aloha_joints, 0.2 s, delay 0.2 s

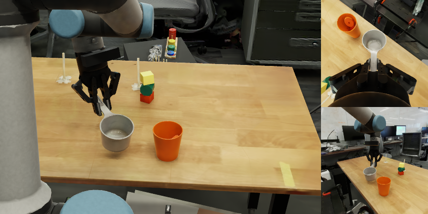R joints -177 -74 108 -109 -101 145, 469 111 107, -25 -20 -95, -64 77 1, 18. Camera -432 -143 757, 81 9 -58, 11 -99 0
[-3.092, -1.297, 1.890, -1.901, -1.760, 2.522, 0.21]

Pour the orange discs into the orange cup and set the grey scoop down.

[-3.026, -1.143, 1.767, -1.744, -1.849, 2.626, 0.00]
